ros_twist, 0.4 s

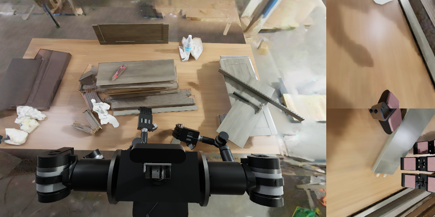R 356 -163 15, -28 67 -69, 87 49 12, 47, tips -30 93 155, -12 156 181, -35 158 140, -34 177 114. L 437 126 51, 39 -60 -70, -67 -70 23, 115, tips -31 -93 164, 49 -213 208, 46 -240 183, 40 -258 152. Camera -38 -15 1370, 43 1 -90, 2 -100 0

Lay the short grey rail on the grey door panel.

right_twist: {linear: {x: -0.002, y: -0.001, z: 0.000}, angular: {x: 0.00, y: 0.01, z: 0.00}}
right_gripper: {position: 0.046}
right_thumb: {thumb_x: 0.000, thumb_y: 0.000, thumb_z: 0.000}
right_index: {index_x: 0.000, index_y: 0.000, index_z: 0.000}
right_middle: {middle_x: 0.000, middle_y: 0.000, middle_z: 0.000}
right_ring: {ring_x: 0.000, ring_y: 0.000, ring_z: 0.000}
left_twist: {linear: {x: 0.000, y: 0.000, z: 0.000}, angular: {x: 0.00, y: 0.00, z: 0.00}}
left_gripper: {position: 0.114}
left_thumb: {thumb_x: 0.000, thumb_y: 0.000, thumb_z: 0.000}
left_index: {index_x: 0.000, index_y: 0.000, index_z: 0.000}
left_middle: {middle_x: 0.000, middle_y: 0.000, middle_z: 0.000}
left_ring: {ring_x: 0.000, ring_y: 0.000, ring_z: 0.000}
